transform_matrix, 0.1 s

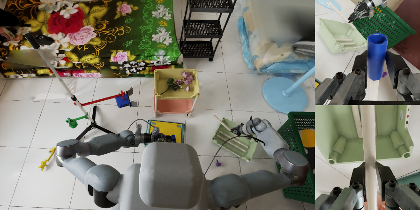R 465 -497 195, 25 25 -93, -82 57 -7, 14. L 334 -67 329, 8 -99 -13, -78 -14 61, 23. Camera -48 40 1535, 45 1 -89, 6 -100 2
right matrix: -0.512 -0.821 0.252 0.465 -0.783 0.567 0.255 -0.497 -0.352 -0.067 -0.934 0.195; gripper: 0.014
left matrix: 0.620 -0.780 0.082 0.334 -0.051 -0.144 -0.988 -0.067 0.783 0.609 -0.129 0.329; gripper: 0.023

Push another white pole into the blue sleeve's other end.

right matrix: -0.512 -0.820 0.255 0.463 -0.749 0.572 0.334 -0.471 -0.420 -0.020 -0.908 0.211; gripper: 0.000
left matrix: 0.602 -0.794 0.076 0.351 -0.065 -0.144 -0.987 -0.070 0.795 0.590 -0.139 0.318; gripper: 0.000
